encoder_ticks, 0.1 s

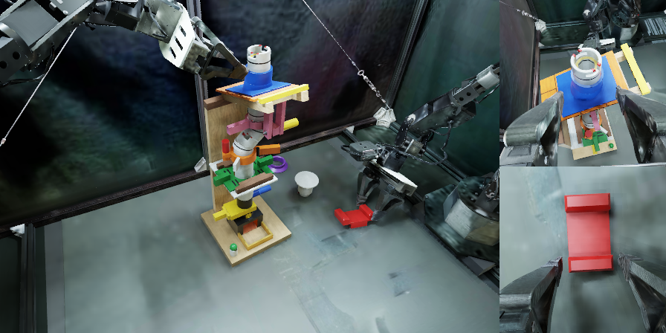R joints -71 -5 64 -123 -44 81, 133 -287 23, -16 55 -82, 92 -21 -33, 58. L joints 40 4 -16 -43 59 50, 230 2 400, -5 -86 -50, -100 6 0, 57. Camera -225 189 633, 67 -32 -67, -42 -91 1
1242,1994,2781,645,1548,2971,58,2505,2090,1865,1561,2714,2615,57

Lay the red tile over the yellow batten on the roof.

1242,1994,2781,644,1548,2971,59,2505,2090,1865,1561,2714,2615,58
